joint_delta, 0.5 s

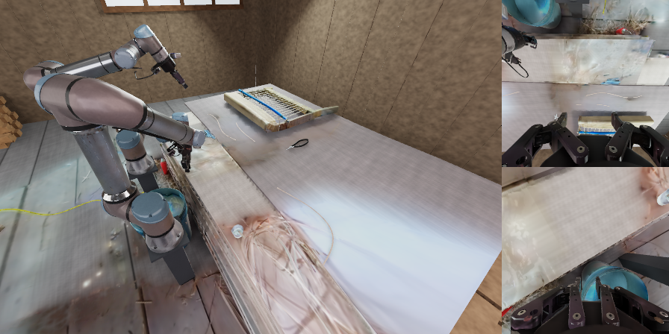R joints 127 -86 128 -124 -91 -113, 224 52 162, -12 -9 -99, -48 -86 14, 32. L joints 72 -125 113 -103 -81 -14, 380 344 522, 47 2 -88, 0 100 2, 88. Camera 60 -872 919, 41 64 -65, 84 -54 0

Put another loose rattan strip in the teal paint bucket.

R292636335502503485499
